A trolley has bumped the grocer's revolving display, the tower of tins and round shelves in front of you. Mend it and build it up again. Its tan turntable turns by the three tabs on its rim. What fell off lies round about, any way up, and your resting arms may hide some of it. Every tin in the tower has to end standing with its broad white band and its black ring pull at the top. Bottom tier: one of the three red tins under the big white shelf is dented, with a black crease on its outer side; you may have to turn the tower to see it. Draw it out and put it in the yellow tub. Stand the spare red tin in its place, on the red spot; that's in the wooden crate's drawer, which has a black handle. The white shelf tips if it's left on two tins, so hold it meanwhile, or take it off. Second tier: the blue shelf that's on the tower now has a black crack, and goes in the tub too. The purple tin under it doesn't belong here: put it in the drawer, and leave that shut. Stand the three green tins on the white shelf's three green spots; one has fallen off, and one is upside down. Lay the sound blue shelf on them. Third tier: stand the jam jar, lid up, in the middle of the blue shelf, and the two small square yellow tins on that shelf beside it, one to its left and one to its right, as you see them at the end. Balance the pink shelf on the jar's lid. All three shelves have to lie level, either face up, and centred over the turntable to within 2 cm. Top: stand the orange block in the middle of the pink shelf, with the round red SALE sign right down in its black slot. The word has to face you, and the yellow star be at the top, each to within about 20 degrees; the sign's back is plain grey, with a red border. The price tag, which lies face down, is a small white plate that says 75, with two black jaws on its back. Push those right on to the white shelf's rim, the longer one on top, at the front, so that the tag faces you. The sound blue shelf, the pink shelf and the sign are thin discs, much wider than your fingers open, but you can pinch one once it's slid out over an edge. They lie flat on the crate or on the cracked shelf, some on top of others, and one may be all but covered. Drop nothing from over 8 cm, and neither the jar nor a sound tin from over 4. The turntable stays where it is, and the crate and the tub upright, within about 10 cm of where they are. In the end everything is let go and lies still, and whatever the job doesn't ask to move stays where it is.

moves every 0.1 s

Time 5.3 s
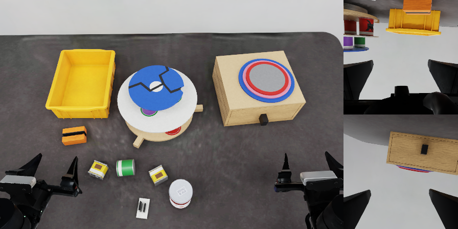C559 R580651314508524597401516504088 L430651313515522596401508514088

L512505507494501499479
L525510515487503499479
L517500513492501499489
L517490517496499499474
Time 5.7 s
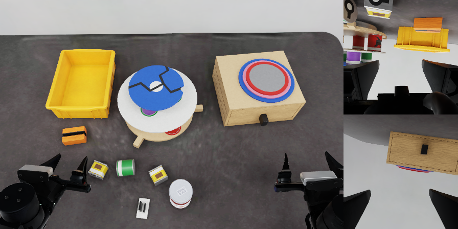C559 R580651314508524597401516504088 L438658315519538591402510516062

L524497520491501499475
L524498519491501499487
L525497520492501500472
L528501521490501502473
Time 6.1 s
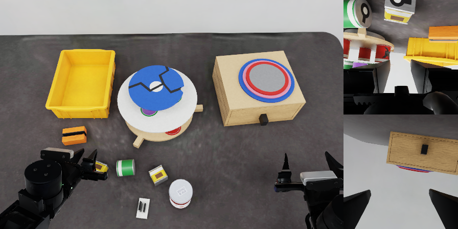C559 R580651314508524597401516504088 L447661321521552582402511518024

L525501520491501502486
L525502519491501504482
L527505519490501505484
L525505518490501505500
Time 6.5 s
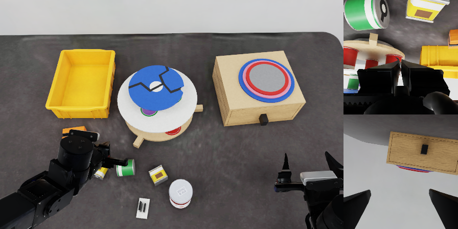C559 R580651314508524597401516504088 L458664327520565573402508519000

L514502512494500503500
L512500510496501504500
L513501511496501504500
L513500511496501504500
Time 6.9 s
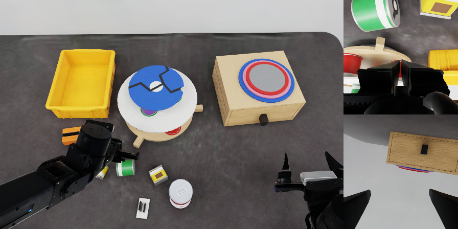C559 R580651314508524597401516504088 L463666330518572567402505521000

L510500509497500504500
L509500508498500503500
L507500508498500502500
L507499508498500502500
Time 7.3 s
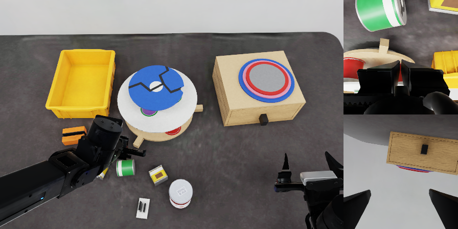C559 R580651314508524597401516504088 L466667332516575564402502522000

L507498508
L508499508499500502500
L506498507
L503497505
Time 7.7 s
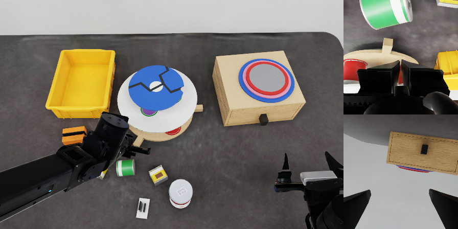C559 R580651314508524597401516504088 L468668333515577562403501523000

L501497504
L501496505
L501496505
L501496505
L501498503
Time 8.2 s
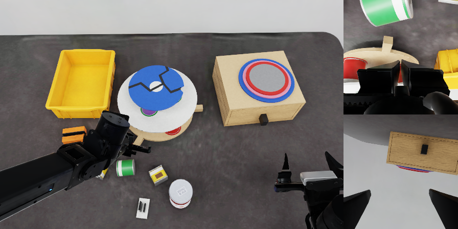C559 R580651314508524597401516504088 L468667334515576563402501522000

L500499502
hold
hold
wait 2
L500510503
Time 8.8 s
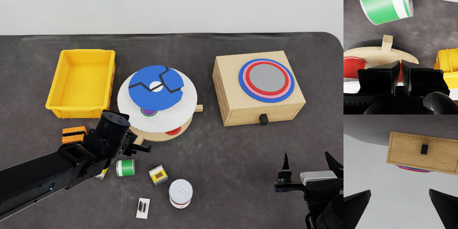C559 R580651314508524597401516504088 L468667335515576563402501522000

L501520505
L504524504499497500500
L507523502499494500500
L513513496500487500500
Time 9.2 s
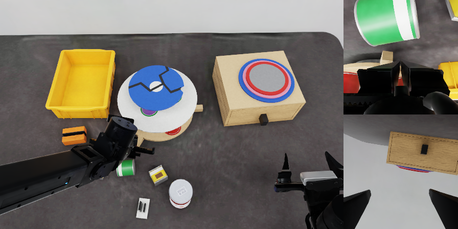C559 R580651314508524597401516504088 L469676335509578562401499516000

L519503492501481499500
L521499490501478498500
L522500489500477497500
L521500490500477497500
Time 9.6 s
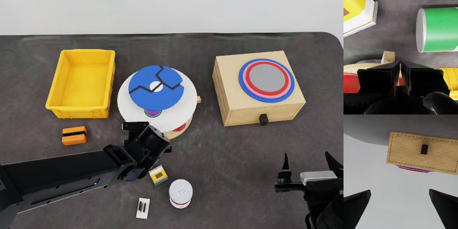C559 R580651314508524597401516504088 L476676333495577564400498494000

L520500491500477498500
L520500493500476498500
L519500494500476499500
L518501495500476500500
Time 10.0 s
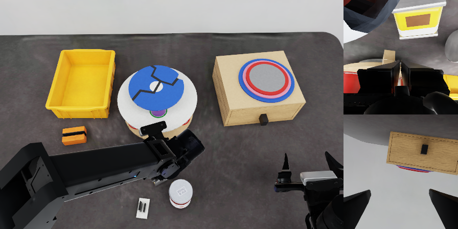C559 R580651314508524597401516504088 L486676331479577560406500466000

L516501496501477501500
L507502495500485501500
L504502496499487501500
L506502498498488501500
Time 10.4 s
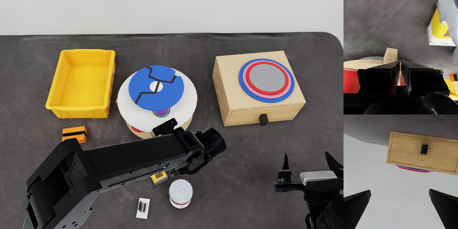C559 R580651314508524597401516504088 L493675331466577554417502445000

L507503497499488502500
L505503496499490502500
L501503495498495502500
L501503495498495502500
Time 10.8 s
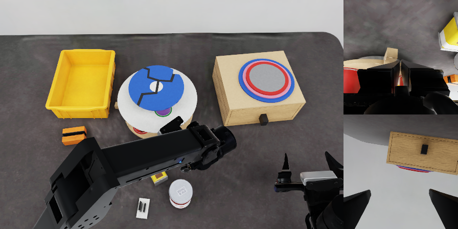C559 R580651314508524597401516504088 L496675332461577551423503436000

L503503496498494502500
L503504497498493502500
L503504496498493502500
L502504495498495502500
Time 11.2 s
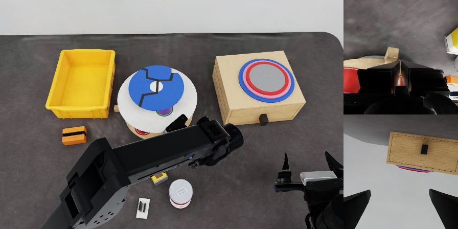C559 R580651314508524597401516504088 L499675333457576548429503430000

L499504495498498502500
L497504495497499502500
L497504495497500502500
L497504495498500502500
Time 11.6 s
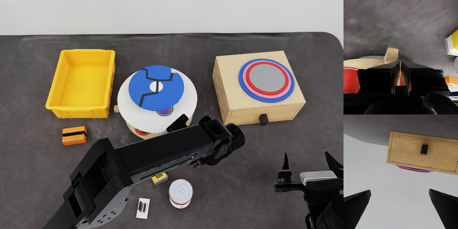C559 R580651314508524597401516504088 L499675333456576547430503429000

L497504495498500502500
L497503496
L498502497
L498501499
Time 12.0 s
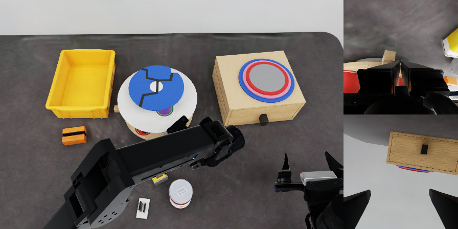C559 R580651314508524597401516504088 L499676331455577546429501429000

hold
hold
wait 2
L498488496
L496476492
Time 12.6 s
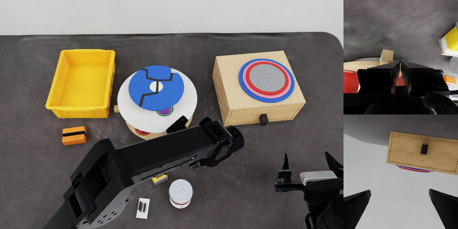C559 R580651314508524597401516504088 L498674331454577545430500429000

L485467487501499494514
L476466483502498488507
L471468484503497482506
L469470486505497479500
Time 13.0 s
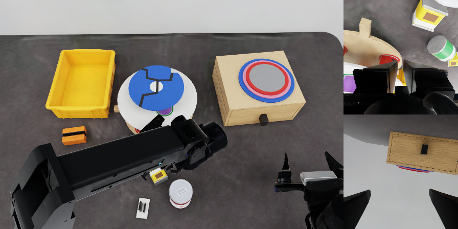C559 R580651314508524597401516504088 L486661323464581546433512427008

L472475490505498478507
L478477493506499478505
L485482498506500479506
L490484502507500479500
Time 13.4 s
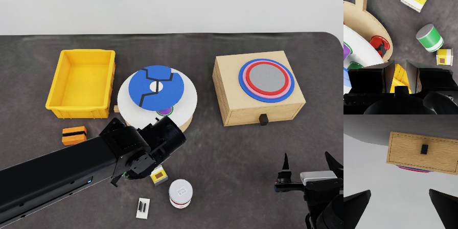C559 R580651314508524597401516504088 L475654320484585551441533426016

L496488507508501479500
L499488509509501479500
L503490512510502479505
L506490515512503479505
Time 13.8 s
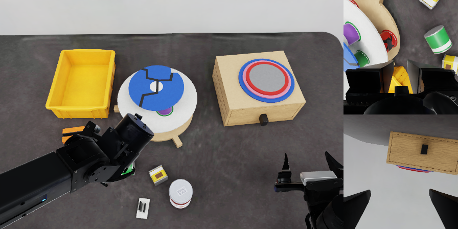C559 R580651314508524597401516504088 L472652322505581559452553430021

L508490517513503480500
L510489518514503480500
L510488519515504481500
L510488519516504481500
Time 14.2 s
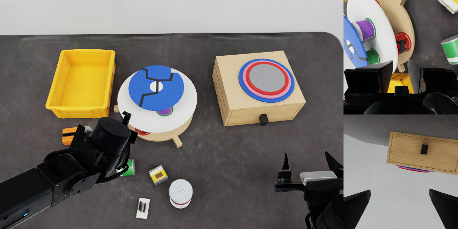C559 R580651314508524597401516504088 L473652327523569569465572440022

L510486519517504482500
L510485519518505482500
L509483519520505483500
L509483518521505484500
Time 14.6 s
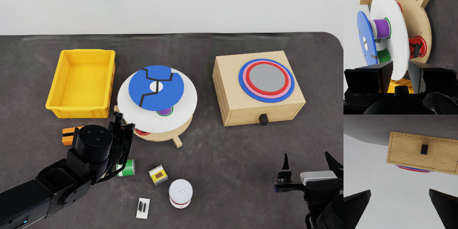C559 R580651314508524597401516504088 L474652332535553577476585453022

L509482517522504485500
L508480517522504486500
L506480512516503490500
L505480510516503491500
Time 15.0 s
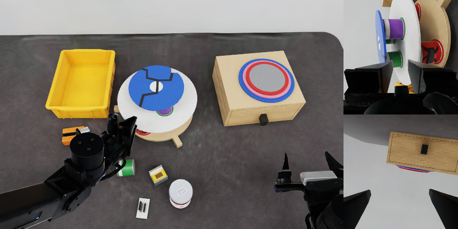C559 R580651314508524597401516504088 L476651337544530585489595472022

L505484509516503492500
L504485508516503492500
L505482508517503492500
L504482508518503493500
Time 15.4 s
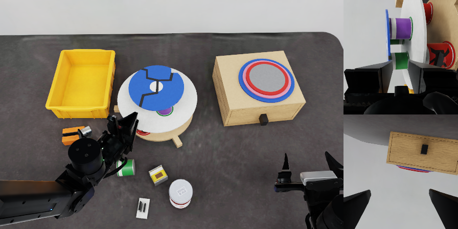C559 R580651314508524597401516504088 L476651341547514587496599486022

L503483507518503493500
L503483504514503495500
L502484501509502497500
L502486499506502498500
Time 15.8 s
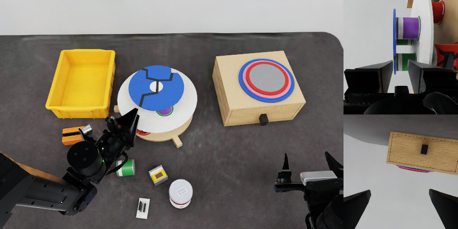C559 R580651314508524597401516504088 L476649343548503587500600496022

L502490499504501499500
L502490499504501499500
L502491499504501499500
L502492499503501499500
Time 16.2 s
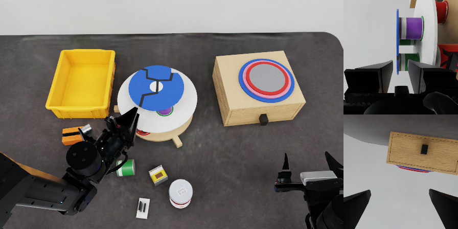C559 R580651314508524597401516504088 L477647343549501587501600499022

L502495499
L501498499
hold
hold
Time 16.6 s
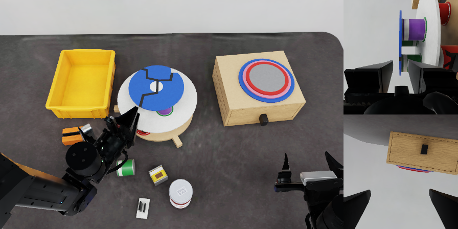C559 R580651314508524597401516504088 L477646342549500587501600500022

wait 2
L504500505
L506499510
L507500511
L504502507
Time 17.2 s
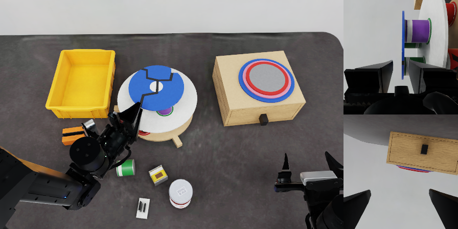C559 R580651314508524597401516504088 L479645345549499587501600501022

L503503505
L503502506
L504502507
L504502507
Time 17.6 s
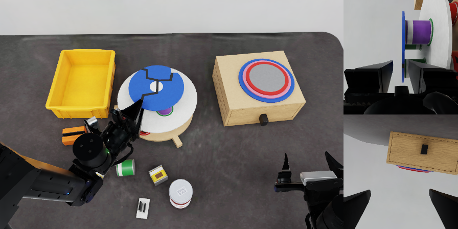C559 R580651314508524597401516504088 L480645347549499587501600501022

L504503507
L503503506
L502503503499501500478
L500502501499500500478
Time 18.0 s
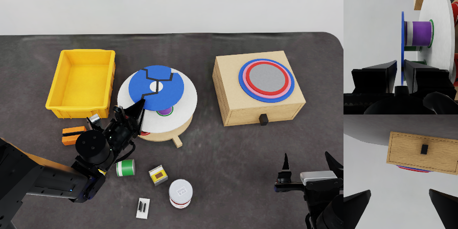C559 R580651314508524597401516504088 L481646349550499587501600500007

L500502501500500500491
hold
hold
hold
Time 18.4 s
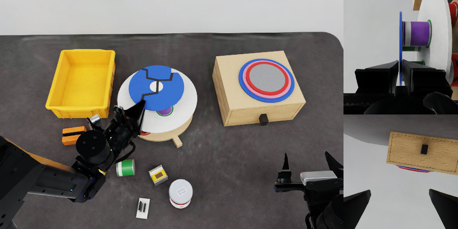C559 R580651314508524597401516504088 L481646349550499587501600500004

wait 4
R495505513495499502491 L498489501499499500497
R491511527490497503491 L497480502
R494500522496498503495 L498484502
R492487527501498504487 L491493506497498502497
